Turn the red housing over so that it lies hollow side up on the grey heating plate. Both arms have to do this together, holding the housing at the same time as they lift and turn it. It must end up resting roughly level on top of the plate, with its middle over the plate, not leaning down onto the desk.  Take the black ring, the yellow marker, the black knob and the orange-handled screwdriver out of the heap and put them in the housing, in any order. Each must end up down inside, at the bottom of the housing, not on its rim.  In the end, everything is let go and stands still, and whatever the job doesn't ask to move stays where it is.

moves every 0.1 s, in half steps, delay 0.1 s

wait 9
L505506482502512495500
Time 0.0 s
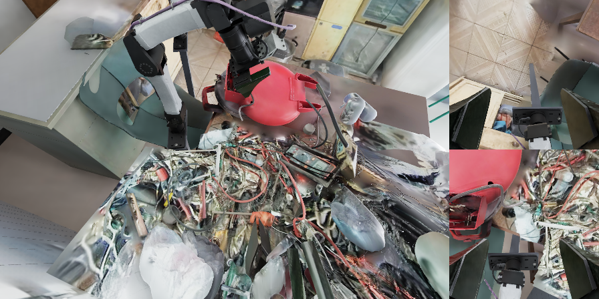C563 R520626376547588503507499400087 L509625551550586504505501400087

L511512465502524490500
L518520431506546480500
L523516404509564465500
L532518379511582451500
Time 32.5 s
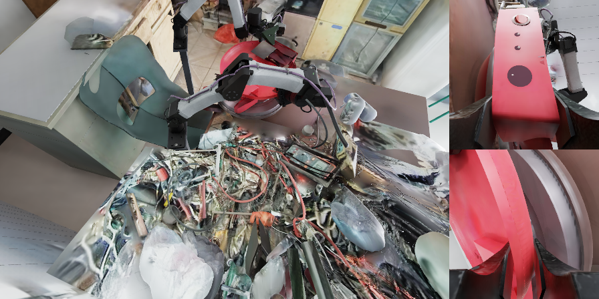C563 R558678415493561579532576444022 L563675480559493419493400503058

R525498513511506495500 L501534506501490506490
R523496512508504494500 L500528504502492504490
R521494508508502492500 L503522503503492501490
R518494507506502493500 L503518501504494498490
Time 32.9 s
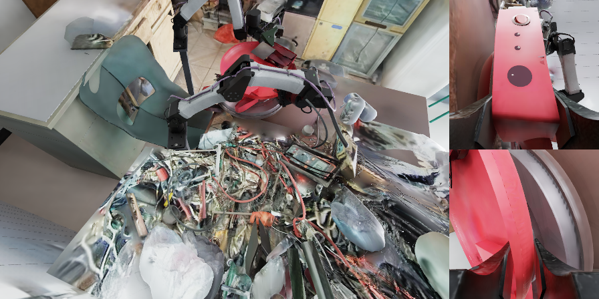C563 R560678416494559580530578445023 L562678480561494421497400505058

R513492505506502493500 L503514501505496498490
R510492502504500494500 L502512499505498498490
R507494501 L501512497505498498490
R503494501 L501512497505500498490
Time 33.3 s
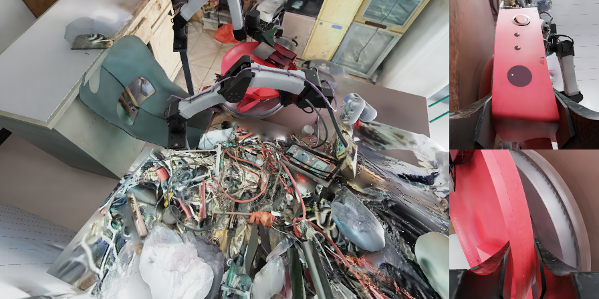C563 R561678417495558581531578446023 L563678481562493422496400505058

R500494500 L499512498506500499490
R497496499 L498512496506502499490
R497496499 L498512496
R497496499 L499512498
R497496499 L499512498
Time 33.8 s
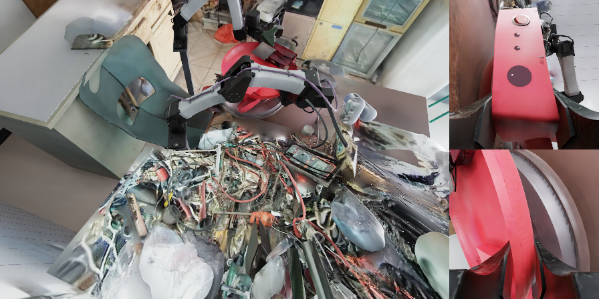C563 R561678417496558581531578446023 L563678481562493422495400505058

L499510498
L499510498
L498510496
L499508498
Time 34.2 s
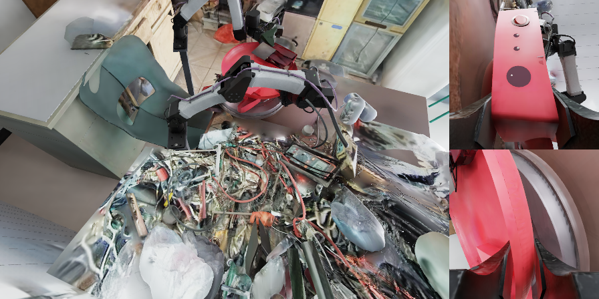C563 R562678417496558582532578446023 L563678481562493422494400503058

L498508496
L498508496
L498508496
L499508498
L498508496
L498508496
L498508496
R500498500499500498514 L499508498502500504526
R500498500499500498512 L499508498502500504526
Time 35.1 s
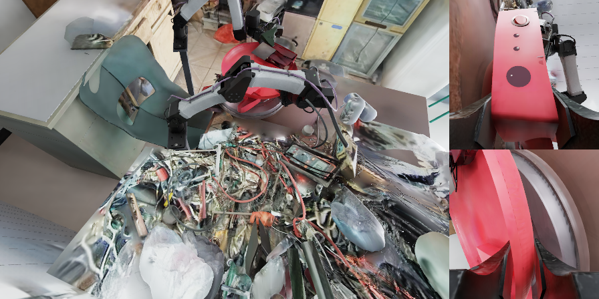C563 R562678417496556582532579447026 L563678481562493422492400502060

R499500498497500499508 L498508496499502507523
R497508493491500500500 L502494504488500518500
R496510491489500500500 L503490507485500520500
R500500500500500500500 L500500500500500500500
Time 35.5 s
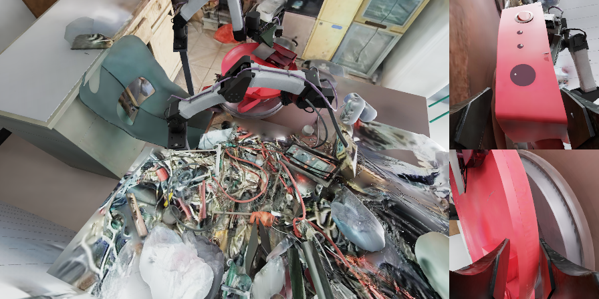C563 R562676418496554584532581450034 L562681479562495421486401496084

R500500500
hold
L499500498496500506500
L499500498495502509500
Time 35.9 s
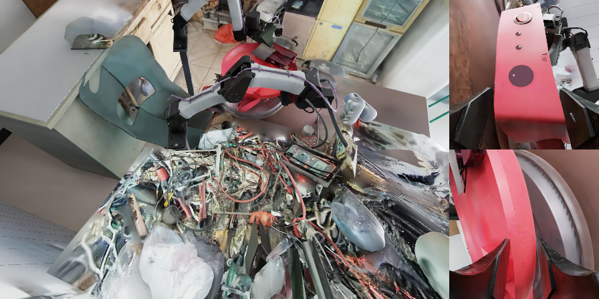C563 R562677418496554584532581450034 L563681480562494422482402493084

L499500498495502509500
L499500498495502509500
L499500498495502509500
L499500498495502509500
L499500498496502506500
hold
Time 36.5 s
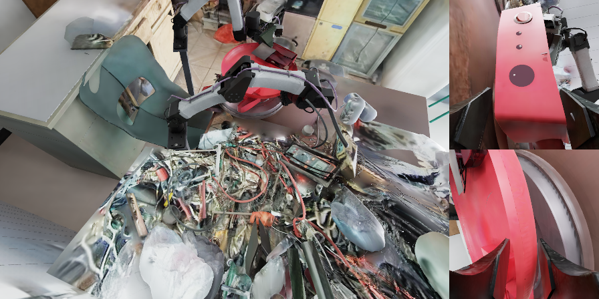C563 R562677418496554584532581450034 L562681480562495422485401495084

hold
hold
hold
hold
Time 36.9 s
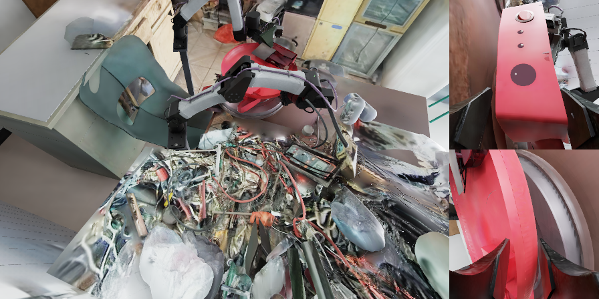C563 R562677418496554584532581450034 L562681479561495421486401496084

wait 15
R498500490496502500506 L499500512495496509500
R498498481491502500506 L496498519488494518500
R499488468490506498508 L481500541487490525500
R499478454489508496500 L467502558487486530500
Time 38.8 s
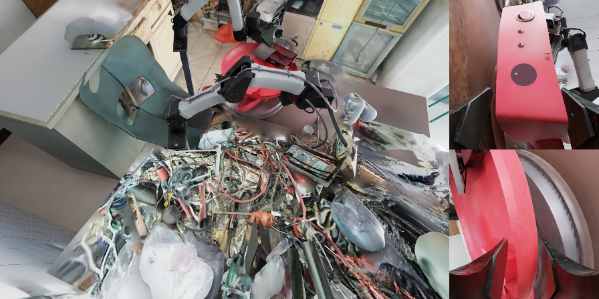C563 R562677417497554584531580450041 L561682480561496421491400498084

R500462436490514493500 L447500583491480530500
R499450419490518491500 L435498601496474530500
R502450425487512480500 L430484608508476523500
R507456436484504468500 L429472606517480514500
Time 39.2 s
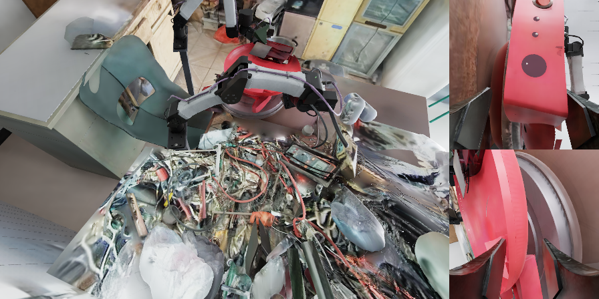C563 R564669407508555583532578446044 L551683491568504426506400500084

R540464478481492452500 L427452591513488505500
R578468507480484435500 L419438575508496499500
R615474532480482419500 L410428558499504494500
R632486551482480416500 L403424552495506493500
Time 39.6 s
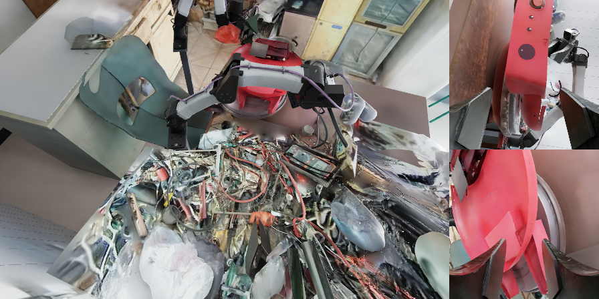C563 R570660404519556581548566443044 L542678504572511432512401496084

R639520567484482424500 L408426545491506491500
R646540573484486428500 L417430539490506491500
R648554577485494437500 L433442525490506493500
R648554581487502440500 L445448518492506492500
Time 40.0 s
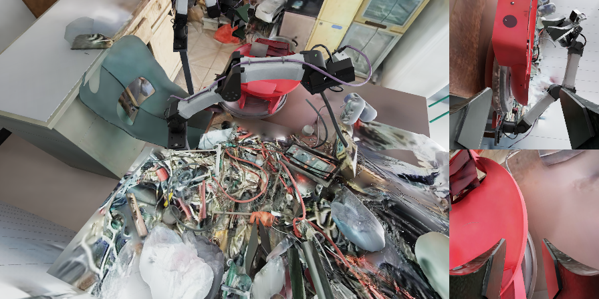C563 R586657415531550581574541447044 L530671512572508431510401499084

R643550590493512449500 L462458508495504493500
R635548598498520455500 L475468502495504493500
R626548606501526458500 L483474501498502495500
R617550612502530460500 L486476502
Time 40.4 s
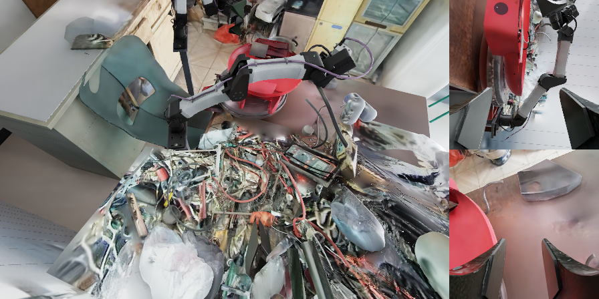C563 R603665432542544579581522445044 L526668513570506429510400501084

R598556608501528462500 L486476502
R583570599498526466500 L488476503
R566582580494522472500 L490480502
R558584562492520473500 L495486502
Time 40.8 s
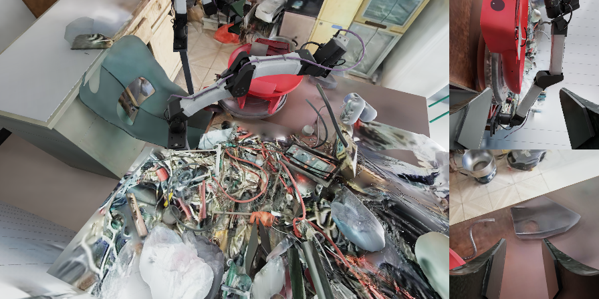C563 R611671450552537577580510441044 L524666513570505429508400501084

R549574542492518477500 L496494502
R543560527493518479500 L498494501
R539546513495516483500 L500496500
R533536505496512486500
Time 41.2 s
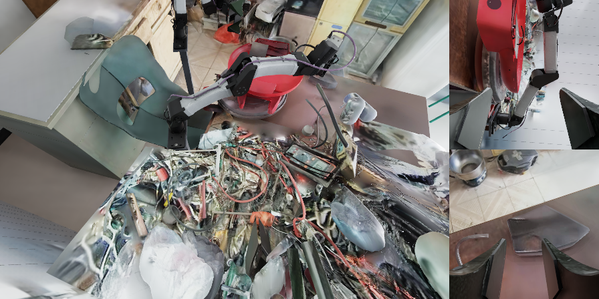C563 R614677456557536574578504438044 L524665513570505429508400501084

R529534502497510488500
R526532504498510490500
R526524504499510487500
R526520504499510487500
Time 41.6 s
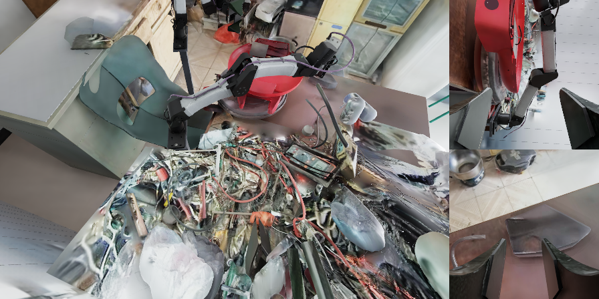C563 R615678456558536573578504437044 L524665513570504429507400501084

R521522504498508490500
R513524505498504495500
R506518504
R503500501
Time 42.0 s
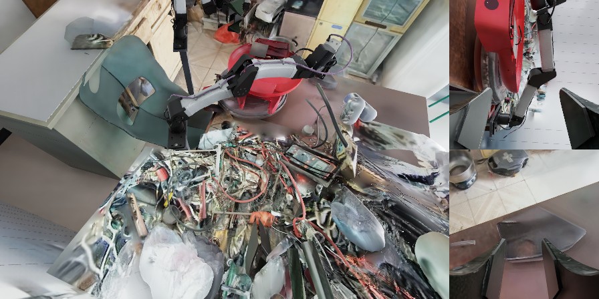C563 R617683456561536571576501435044 L524665513570504429507400501084

R504484500
R502484499
R500486500
R500486500
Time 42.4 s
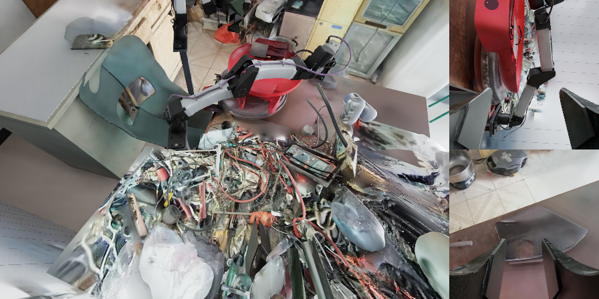C563 R617683456561535571576500434044 L524665513570504429507400501084

R499488498
R499488498
R499488498
R501488497
R501488497
R501488497 L501494488505506496481
R500490500 L502488475512512488481
R500490500 L504474450524522476468
R500490500 L507460431535532465479
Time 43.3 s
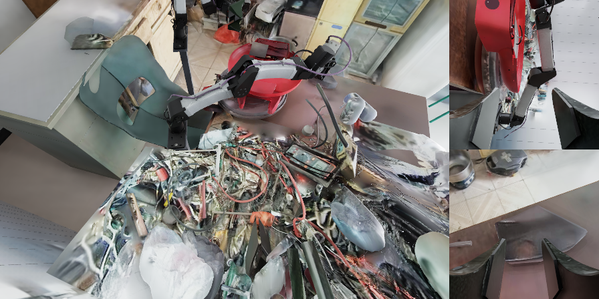C563 R617683456561535571576500434044 L524665511569505427505400498058

R500490500 L509442406547542448467
R500490500 L506442395556548443480
R499494498 L499452384558550439472
L492462383560552438484
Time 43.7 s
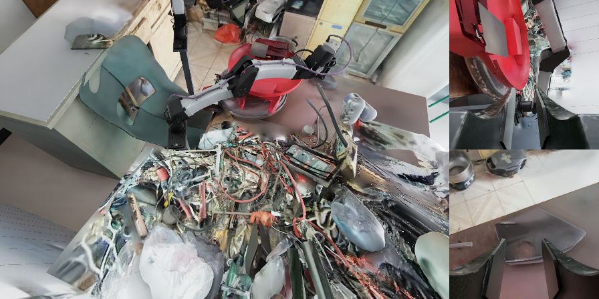C563 R618682456562534571576499434044 L525653495551505414472407478020

L486478384562550438480
L484484385562550438490
L480490386563548435500
L481496393563546435500
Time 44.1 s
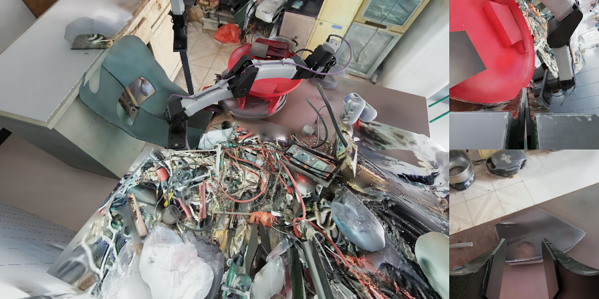C563 R618682456562534571576499434044 L524647477531514406440426469000

L481518397566548436500
L481542403570548441500
L478568411572550444500
L475580419574554445500
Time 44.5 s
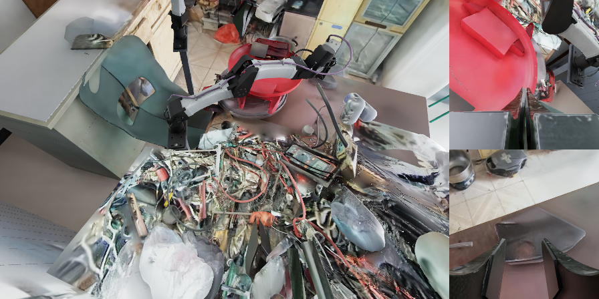C563 R618682456562534571576499434044 L521644454513534407410466475000

L477594438571552453500
L480600454567550459500
L481598478557542470500
L484590489549536476500
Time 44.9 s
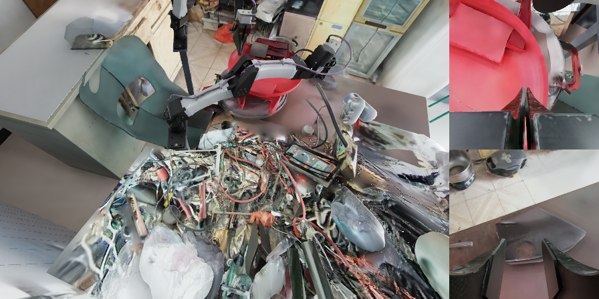C563 R617682456562535571576500434044 L518656442501559419401491492000

L486570502536524488500
L487554506526516495500
L485542506518510501500
L484538503515510504500
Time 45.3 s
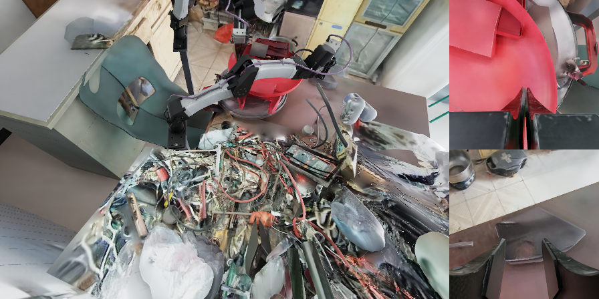C563 R617682456562534571576500434044 L517666442498569428400496499000

L471536500513510505500
L462536497512512508500
L452526495511514506500
L447524495511514506500
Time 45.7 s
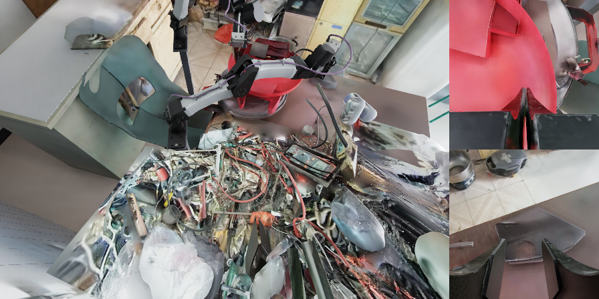C563 R617682456562534571576500434044 L515668441495570429400495502000

L445522494510514507500
L445516494509514505500
L450512496509514505500
L450506496506514504500
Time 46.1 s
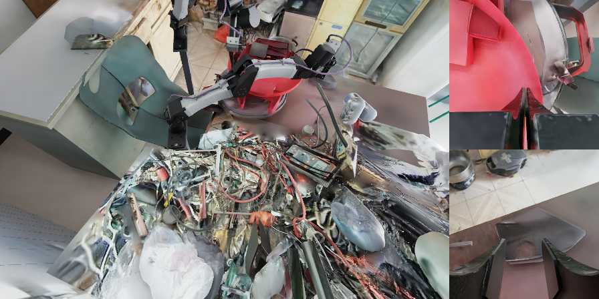C563 R617682456562534571576500434044 L511670439493572431400495505000

L447504495507514506500
L446504496505514507500
L448502497505512507500
L454500501504510509500
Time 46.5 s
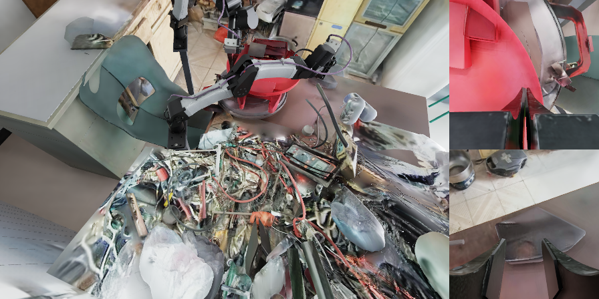C563 R617682456562534571576500434044 L509671438492573432400496507000

L457498502503510507500
L457496502503510507500
L457496502503510507500
L457496502504510509500
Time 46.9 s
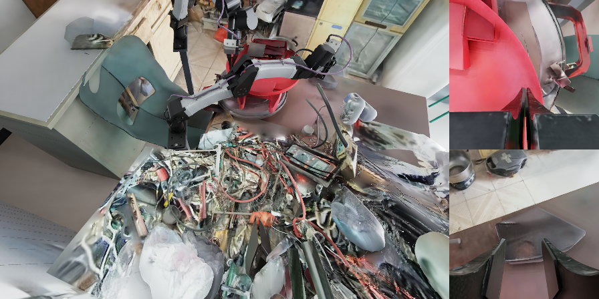C563 R617682456562534571576500434044 L509671438492573432400496507000

L461498502503510507500
L469500505504508509500
L477502508503504507500
L485502506503502507500
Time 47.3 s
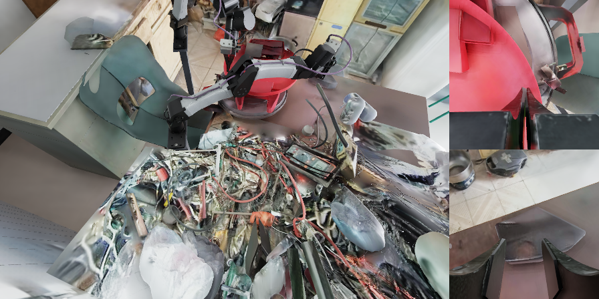C563 R617682456562534571576500434044 L506671438489573433401495511000

L489502505502502505500
L493502503
L496502502
hold
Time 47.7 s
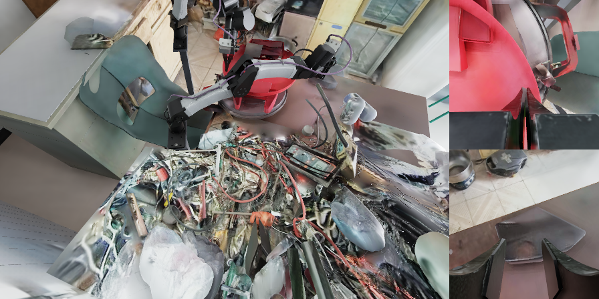C563 R617682456562534571576500434044 L504670438487573433401494512000

hold
hold
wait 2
R501504502 L504496500500498500500
R501508502 L509490500497498499500
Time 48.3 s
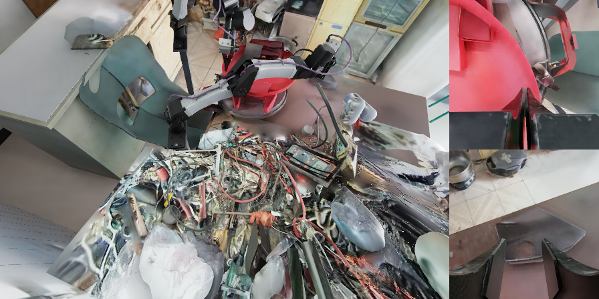C563 R617682456562534571576500434044 L504670438486573433401493512000

R503516501501502502500 L512472503493496494500
R504524498 L518454507490494491500
R505534498 L523428523485490485500
R508542499502504504500 L529404540480488480500
